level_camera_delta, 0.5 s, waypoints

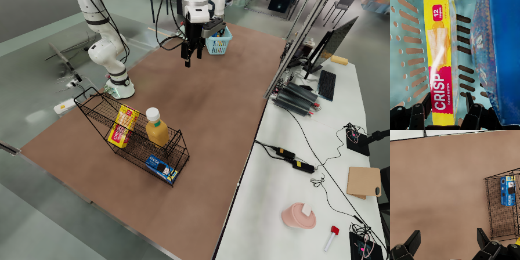R 22 409 655, 4 100 -7, -55 -4 -84, 89. L 288 790 1734, 11 99 2, -99 11 -7, 58. Camera 871, 6 82 57, 100 -7 0

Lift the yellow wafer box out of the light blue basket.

L505509501502497501458
